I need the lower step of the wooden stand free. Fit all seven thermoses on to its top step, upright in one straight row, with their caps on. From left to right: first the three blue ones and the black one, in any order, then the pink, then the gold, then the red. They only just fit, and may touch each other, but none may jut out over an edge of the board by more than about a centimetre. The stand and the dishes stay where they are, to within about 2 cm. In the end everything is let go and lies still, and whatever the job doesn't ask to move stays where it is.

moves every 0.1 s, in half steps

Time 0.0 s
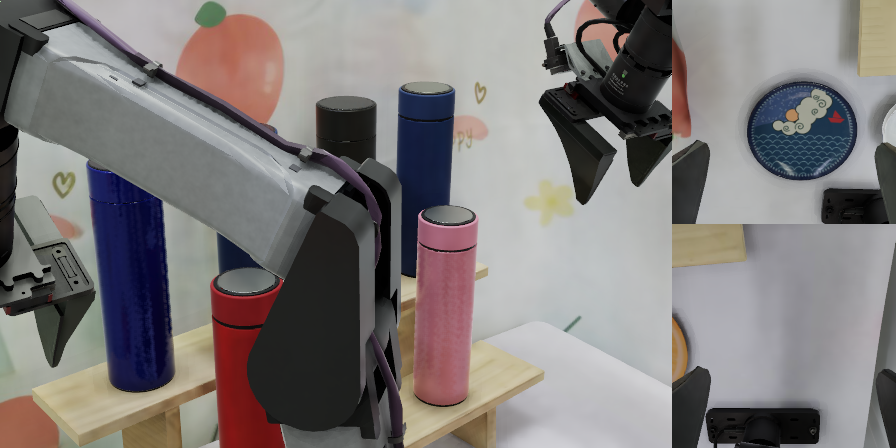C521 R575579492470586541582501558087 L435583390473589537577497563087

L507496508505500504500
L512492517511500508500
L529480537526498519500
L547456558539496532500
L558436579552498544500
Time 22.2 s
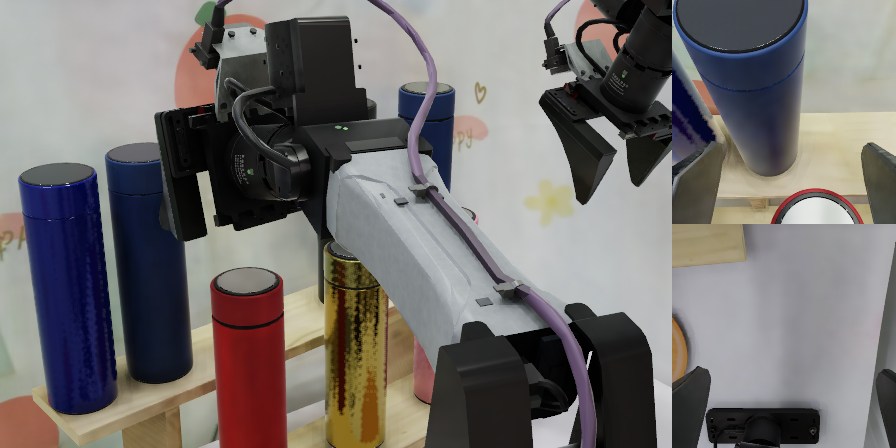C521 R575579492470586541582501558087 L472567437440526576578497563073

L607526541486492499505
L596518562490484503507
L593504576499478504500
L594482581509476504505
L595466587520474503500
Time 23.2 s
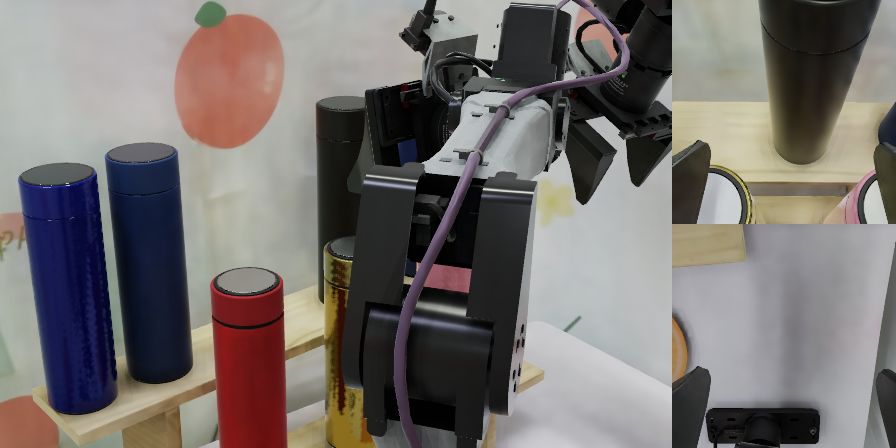C521 R575579492470586541582501558087 L510568466437522574576495565086

L488490549502500501500
L491494536
L492494527
L501494518
L504494518
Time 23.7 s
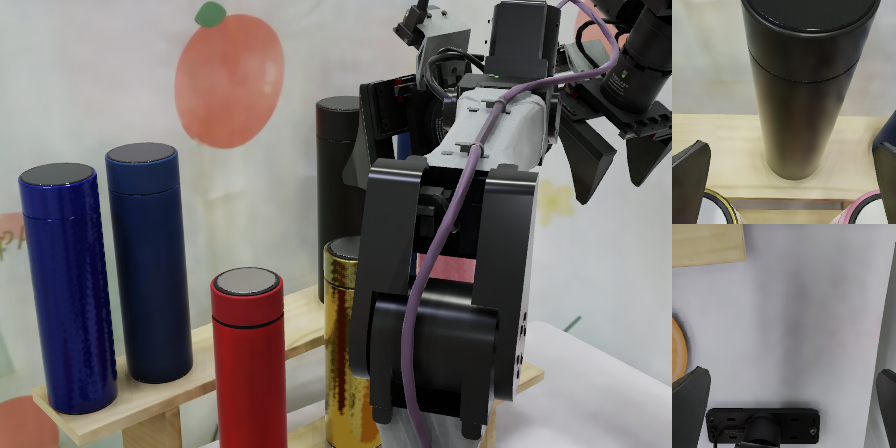C521 R575579492470586541582501558087 L509568470437522574575495566086

L502496517
L502496517
L502498514
L500500507
hold
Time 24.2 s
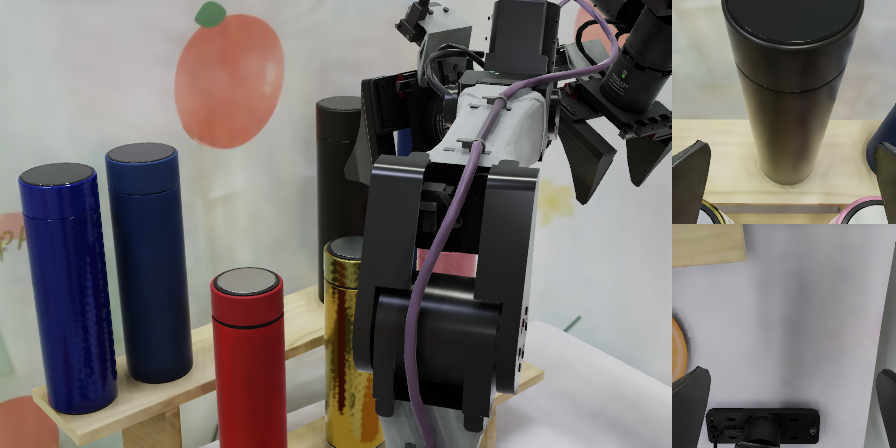C521 R575579492470586541582501558087 L509567472437522575576495565086

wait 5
L494504508
L486506515
L472514534496500499500
L463518549494500498500
L459522557494502495500
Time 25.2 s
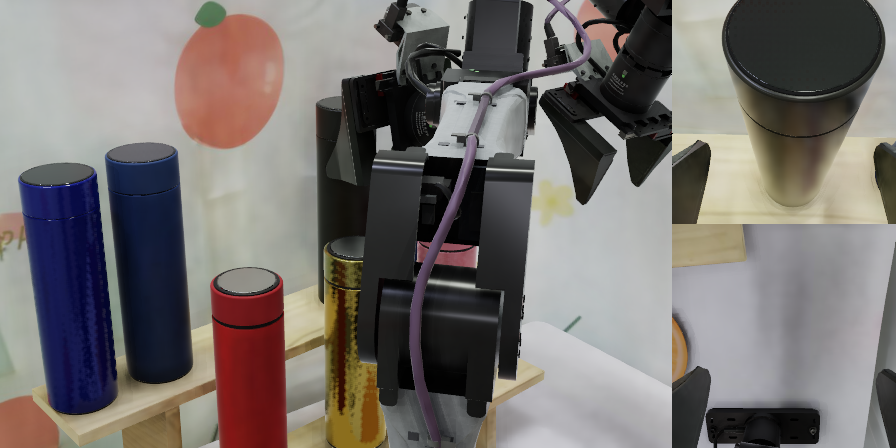C521 R575579492470586541582501558087 L503569477436523573574496567086

L462526554494504495500
L476522542494504495500
L485514534495506496500
L498508519497506498489
L502508507496504499489
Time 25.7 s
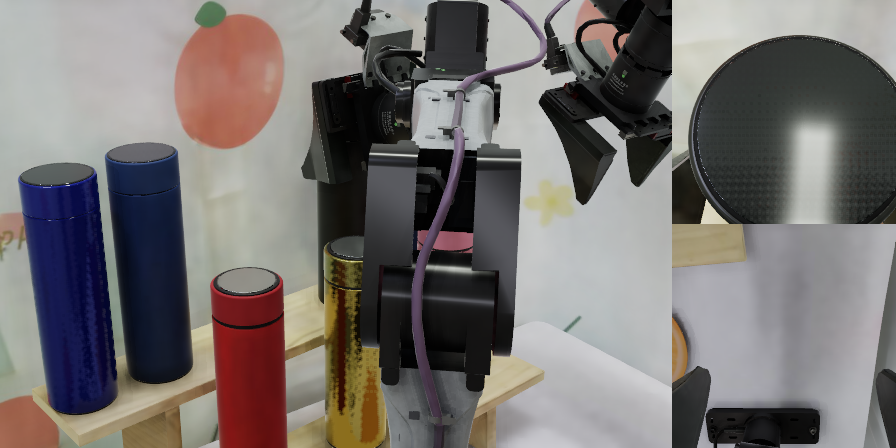C521 R575579492470586541582501558087 L498571484437526573575495566079

L504508501497502500493
L503506500
L503508500
L503508500
L503508500497502500460
L503508500497502500460
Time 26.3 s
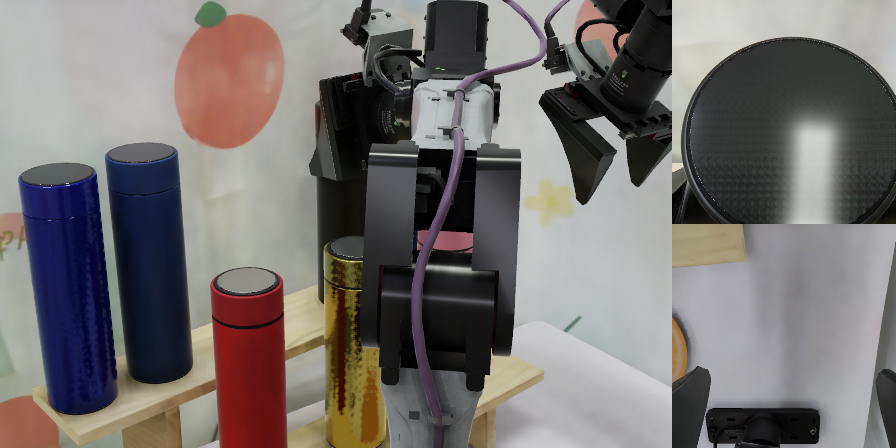C521 R575579492470586541582501558087 L498571485438526574575495566064

L501508498497500500460
L501508498497500500460
L501508498497500500460
L501490498
L502472497
L488444483
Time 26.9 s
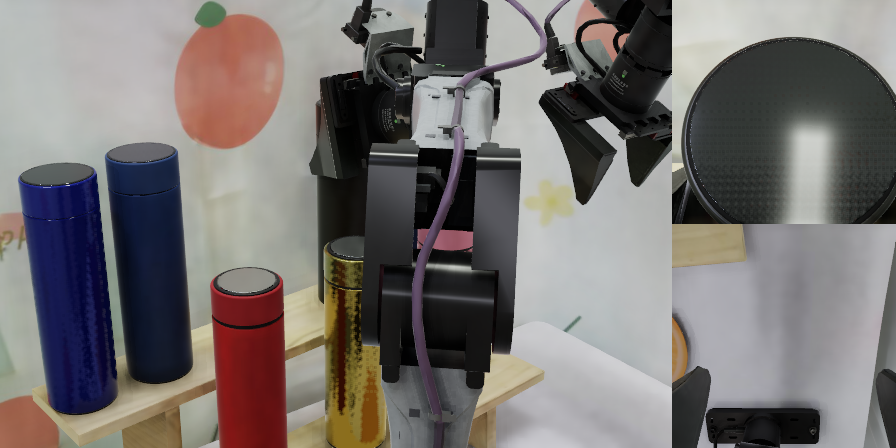C521 R575579492470586541582501558087 L498571485438528573576497565064

L473418467
L434422435507500500490
L398432410512496501490
L385446390514496501490
L390434390522498501490
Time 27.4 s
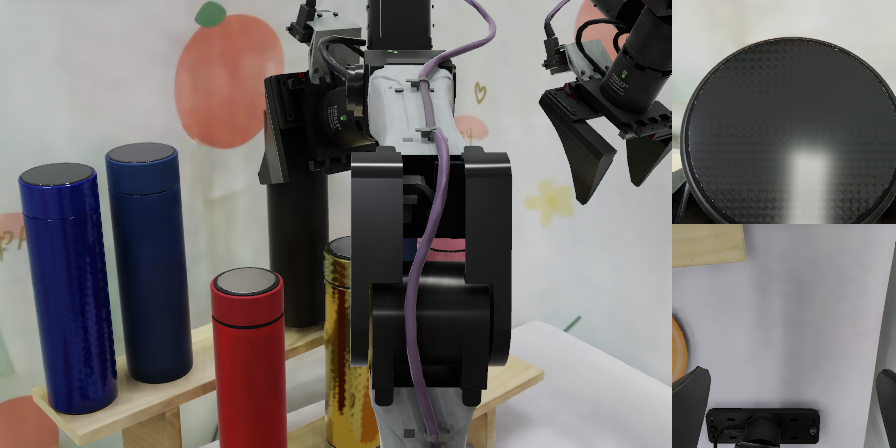C521 R575579492470586541582501558087 L485571475437535570575502566064

L420440414523502502490
L446446442525506504490
L468448466525508504490
L475452474524508505490
L483452480521504506490
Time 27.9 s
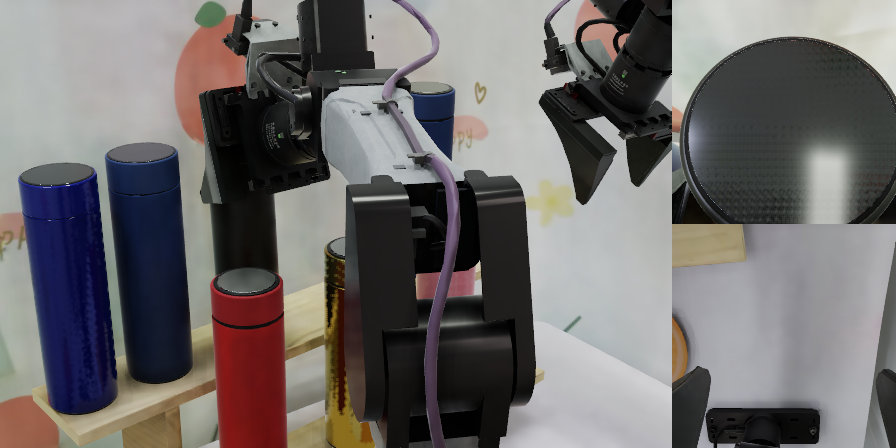C521 R575579492470586541582501558087 L472571462438534570575500566064

L489452484520502507490
L496452489518502506490
L496452489518500506490
L496452489518500506490
L496452489519500504490
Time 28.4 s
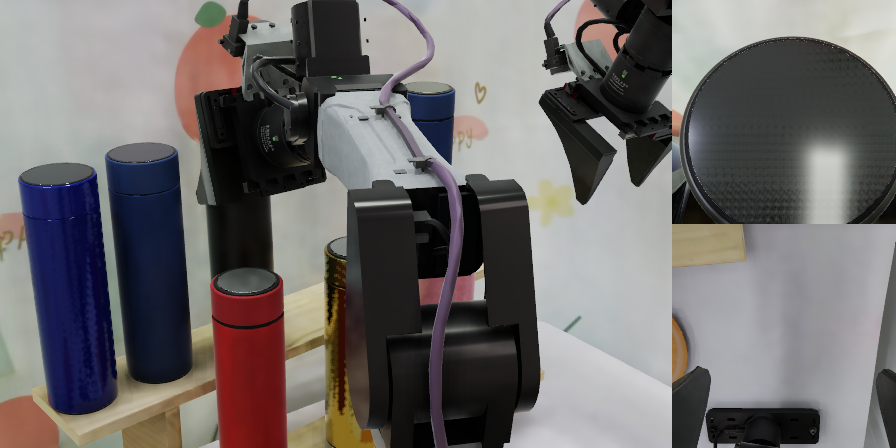C521 R575579492470586541582501558087 L471571462439533572576500565064

L496452489518498503490
L498452493516498505490
L500456500515500504490
L499466502513500502490
L500476503509500502490
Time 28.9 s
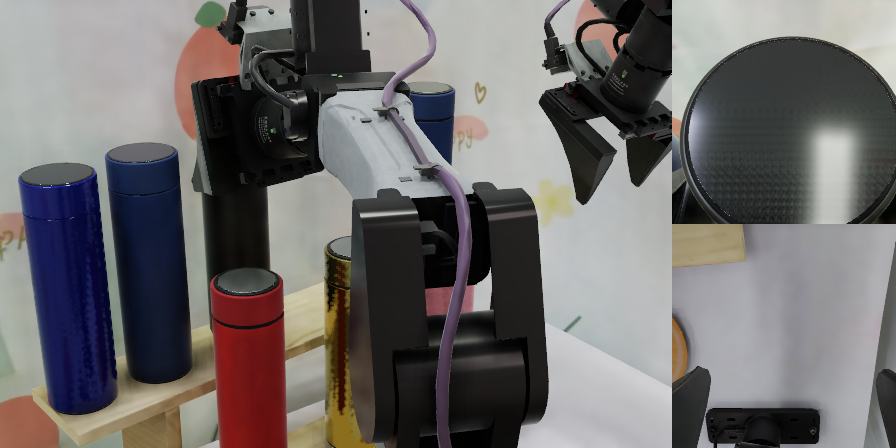C521 R575579492470586541582501558087 L471567460438528573576498565064

L500486503
L499492502
L500494500
L500494500
L500494500
L500494500
L500494500
L500496500
L500496500
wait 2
